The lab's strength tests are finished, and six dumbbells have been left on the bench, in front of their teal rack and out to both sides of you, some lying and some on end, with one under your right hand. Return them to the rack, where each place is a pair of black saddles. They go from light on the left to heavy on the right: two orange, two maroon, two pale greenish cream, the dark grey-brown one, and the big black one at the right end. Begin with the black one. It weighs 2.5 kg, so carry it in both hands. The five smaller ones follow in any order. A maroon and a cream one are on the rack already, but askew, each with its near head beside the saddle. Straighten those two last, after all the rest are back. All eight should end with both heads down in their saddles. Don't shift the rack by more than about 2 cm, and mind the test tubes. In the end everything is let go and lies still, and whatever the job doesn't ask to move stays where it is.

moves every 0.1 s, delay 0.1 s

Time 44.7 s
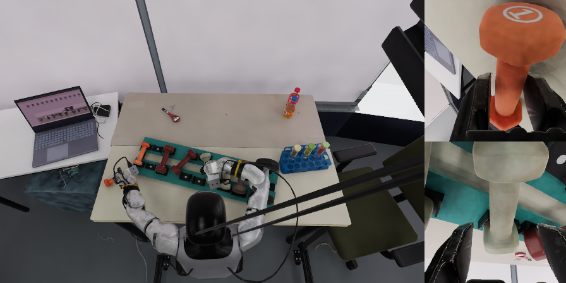C559 R492753365490590543403502474059e538702329 L374773362446577535541560431025e424720310

L498500500499500502478
L497499499499500502478
L498500499499501502478
L498499499
hold
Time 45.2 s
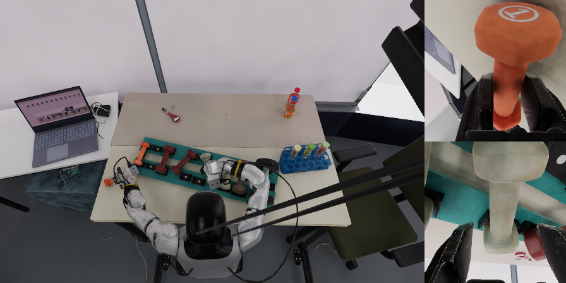C559 R492753365490590543403502474059e538702329 L374773362445576535540560431023e425721310

hold
hold
hold
hold
hold
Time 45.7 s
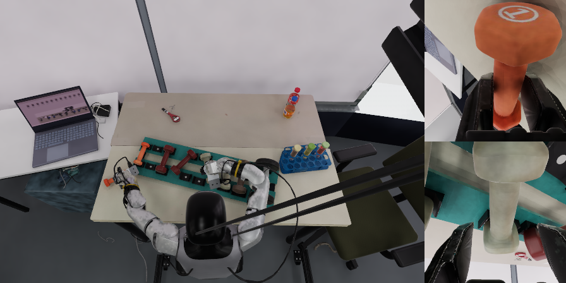C559 R492753365490590543403502474059e538702329 L374773362445576535539560430023e424720310

L498495500
L497491501501500501490
L497483501501501501490
L496474503501502501490
L499465506498510503490
L508463512494520504490
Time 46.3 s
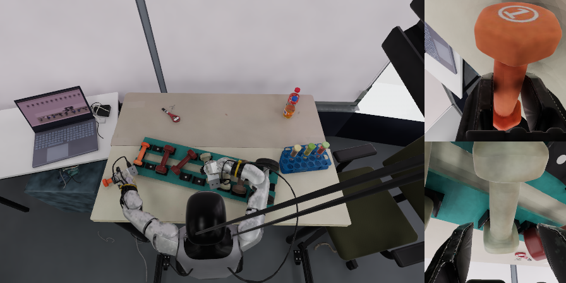C559 R492753365490590543403502474059e538702329 L374770361446577533537557427023e422717308

L518468515490529506490
L522473516488533507490
L525477516487535509490
L524477515488535511490
L525478515489535512490
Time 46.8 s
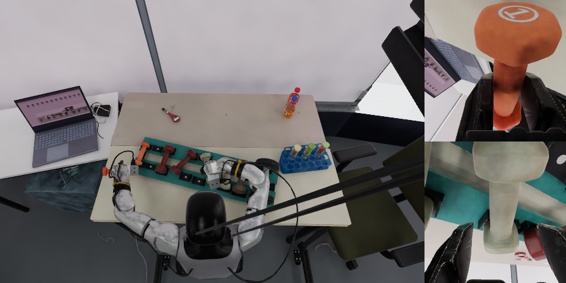C559 R492753365490590543403502474059e538702329 L379758365454580540497543410023e418708305

L526479515490534513490
L529482516490534513490
L529482517491534513490
L531484519491534514490
L533486520492534514490
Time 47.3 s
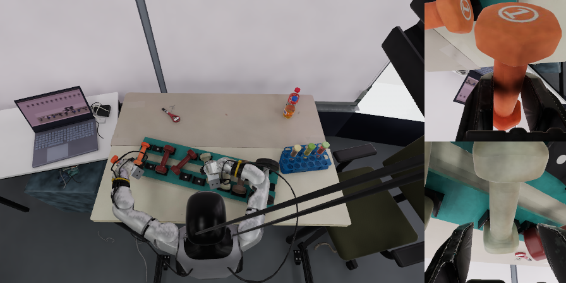C559 R492753365490590543403502474059e538702329 L390752370461580545445519419023e419702306

L533488520492534515490
L532489519492533516490
L534492520492533516490
L534493522492532516490
L530496520492531518490
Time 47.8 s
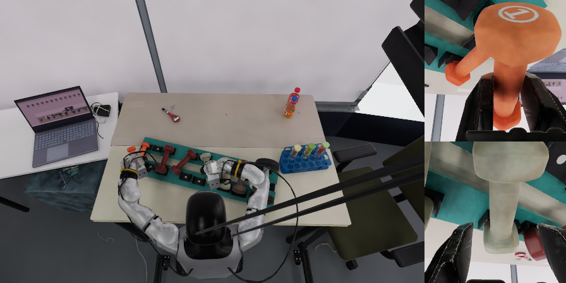C559 R492753365490590543403502474059e538702329 L403751377468581549410490457023e425699313

L529497520492530518490
L527502519492530518490
L525504519492528517490
L517506516493523515490
L512507515495518512490
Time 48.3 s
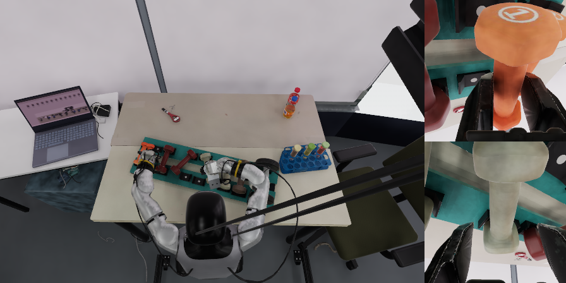C559 R492753365490590543403502474059e538702329 L416756383472584547406465506023e435700321

L505504511498510508490
L501499508501504504490
L500493508503501502490
L501490508504501501490
L502489508504501500490
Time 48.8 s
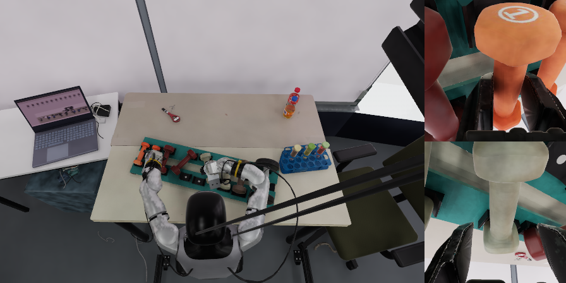C559 R492753365490590543403502474059e538702329 L418762385472585544411460521023e440704324

L503489508504501500490
L502488508504500500490
L502488508504500500490
L502490507503500500490
L502493505
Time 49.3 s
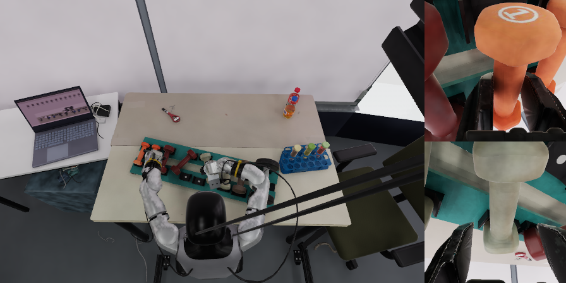C559 R492753365490590543403502474059e538702329 L418760385472584546411459520023e440704324

L501496503
L501499501
hold
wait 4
L499504502
L498509504
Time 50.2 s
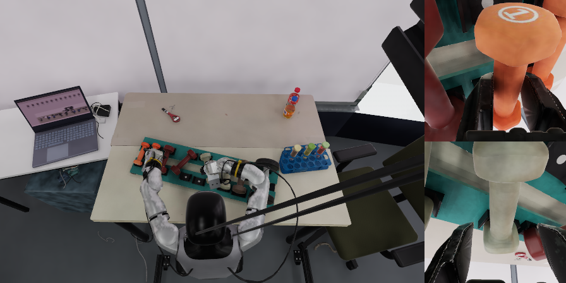C559 R492753365490590543403502474059e538702329 L419759387472584547411459520023e441704324

L495513503
L494513501e503514501
L494510500e500509500
L496508500e499506499
L497507499e497503499
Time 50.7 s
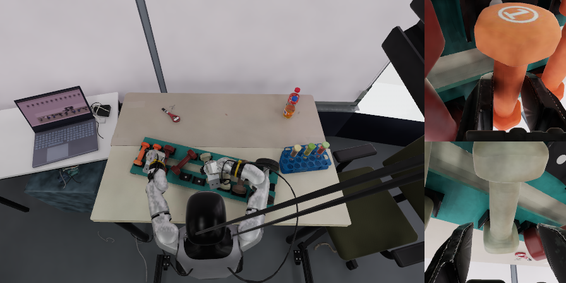C559 R492753365490590543403502474059e538702329 L419764388472584547411459520023e445710325

L498506499e496501499
L498505498500499500518e495500499
L498504498500500500518e495499499
L498504497500500500514
L499509494497499498500
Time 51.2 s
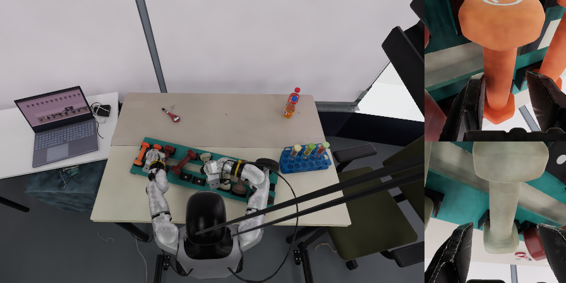C559 R492753365490590543403502474059e538702329 L418763390471582550412457519037e445710325

L500506492497499498500
L498499492498498499500e489489497
L505496488497500499500
L508489488
L511476483497500498516
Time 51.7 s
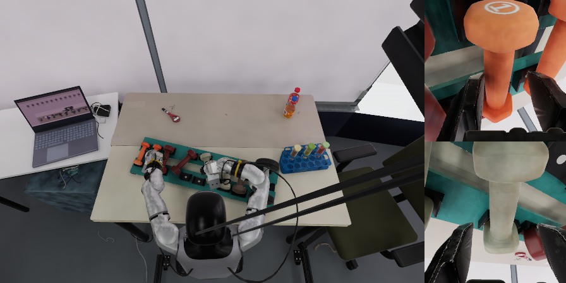C559 R492753365490590543403502474059e538702329 L418761387471582549411458519039e441705324

L517467479497500496516
L536470476494508492509
L552478477492515489500
L564492479491522488500
L568501481490525487500e497495496
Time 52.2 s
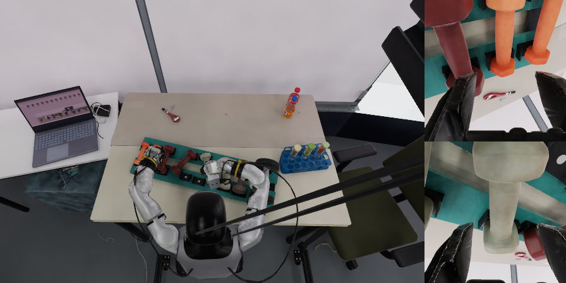C559 R492753365490590543403502474059e538702329 L428746381481586548410465527054e435691319

L567511481491528488500e499502500
L564511485493528490500
L555514486494525492500
L546516489495522494500
L532514493497515496500
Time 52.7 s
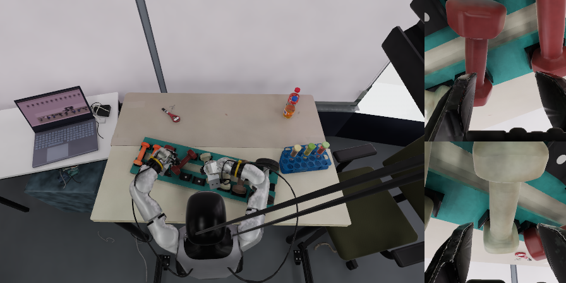C559 R492753365490590543403502474059e538702329 L452750376509592539422482560054e436690319

L522511496499509497500
L513506498499505497500
L510503497499503498500
L509501498500503498500
L507501497
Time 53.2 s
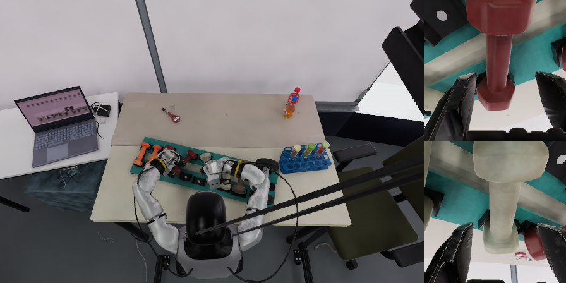C559 R492753365490590543403502474059e538702329 L457754375514592536427485567054e437692320

L508501497500502498500
L507501497
L506500498
L504500498
L502500499
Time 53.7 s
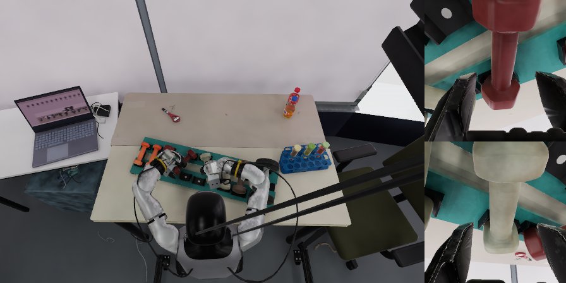C559 R492753365490590543403502474059e538702329 L458754375516592536428486568054e437692320

hold
hold
hold
L502508503
L503517507
L504523511501501500500
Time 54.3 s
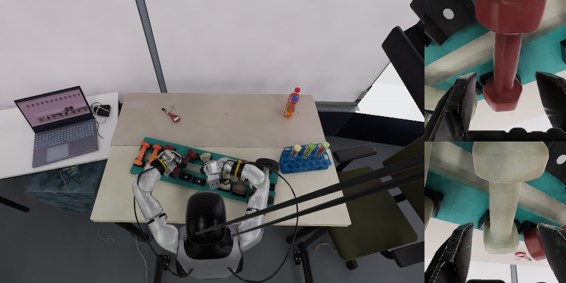C559 R492753365490590543403502474059e538702329 L459755375516592536428487568054e437692320

L504524513
L501518512
L501512509
L499505506501500501460
L498502503501500501460
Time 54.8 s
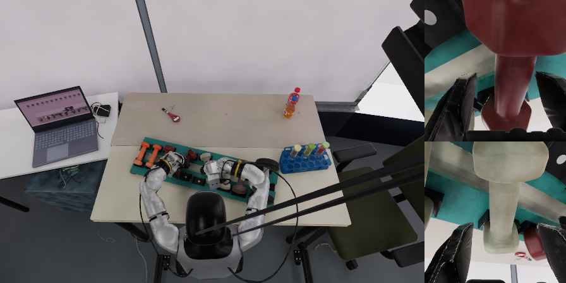C559 R492753365490590543403502474059e538702329 L461765379518592536428487568048e441699324

L498501502500500501460
L499501500500501500475
L500492502501501500475
L501484504502501500475
L503479505501494498490
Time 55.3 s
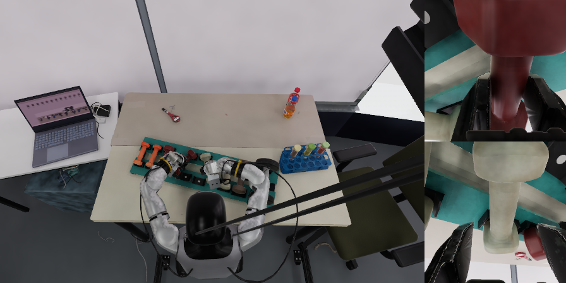C559 R492753365490590543403502474059e538702329 L461765379518591537428486568026e441700324

L505474507502488496490
L511477505500476493490
L517481501497469490490
L518486498496468490490
L518489497496472491490
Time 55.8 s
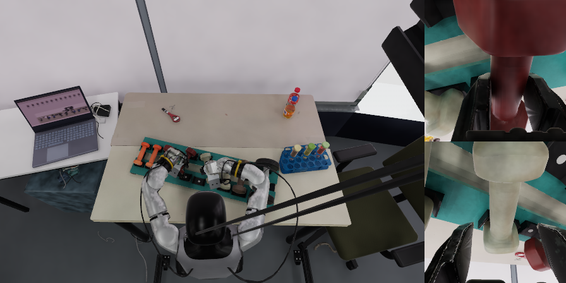C559 R492753365490590543403502474059e538702329 L462760378512592536414491550026e443698324

L516495497498483493490
L514499499500491494490
L508501503502496496490
L506501505503498497490
L505500507503499498490
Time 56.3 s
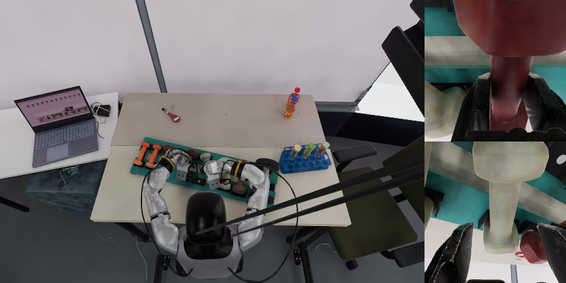C559 R492753365490590543403502474059e538702329 L466763376509594534404499527026e444701325

L505499506503500498490
L504497506503500499490
L503496506503500499490
L502501503501500499518
L500505499500500500518
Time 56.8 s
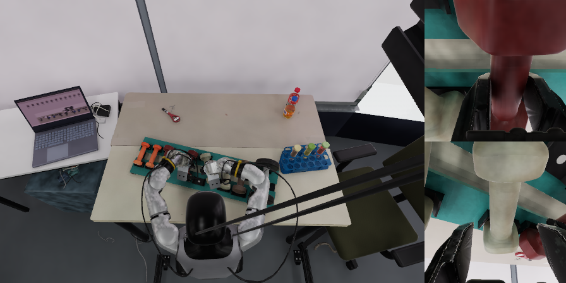C559 R492753365490590543403502474059e538702329 L467764376509593534404500527027e444702325

L500505499499500500514
L500504497
hold
hold
hold
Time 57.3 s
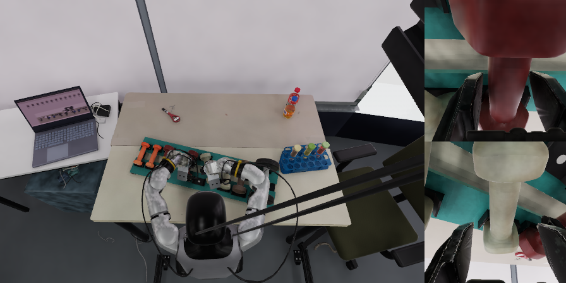C559 R492753365490590543403502474059e538702329 L467765376510593534403500526042e445703325

hold
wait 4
R499509503501501501500
R498518507
R498527511
R499531514501501499500
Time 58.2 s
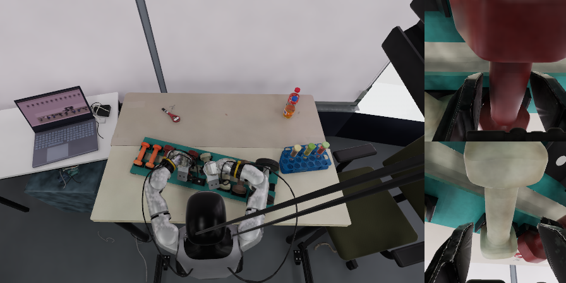C559 R491757366489589544403500474059e537704329 L467766376510594534404500526042e445703325

R501525513
R503517510
R504509506501501499460
R502507502500500499460
R502505500500500499460
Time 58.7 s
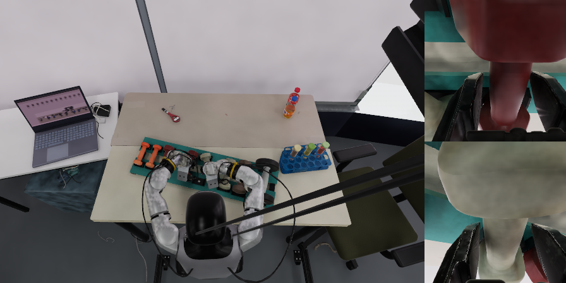C559 R491764370490589545403501476039e534708329 L467766376510594534404500526042e445703325

R499504499499499500470
R499504499500499500470
R499504499500499500470
R498504499
R499504499
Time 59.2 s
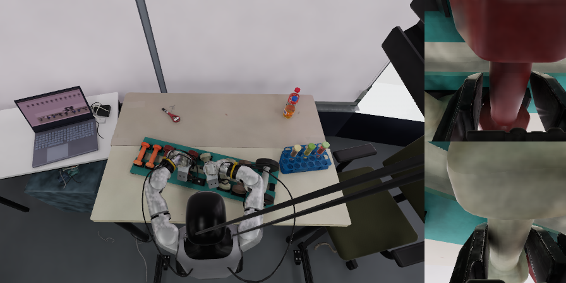C559 R491764370490589545403502476031e534708329 L467766376510594534404500526042e445703325

R499504499
R499504499
R499504500
R499504499
R499504499
R499504499
R499504499
R499504499
R499504500
R499504500 L500498499
R499504499 L500495498
R499504499 L499487494
R499504499 L497480492
R498492502501500501490 L489468488499501498500
R498480505503500501490 L483459484498502497500
R496475506502507502490 L465463487498501498500
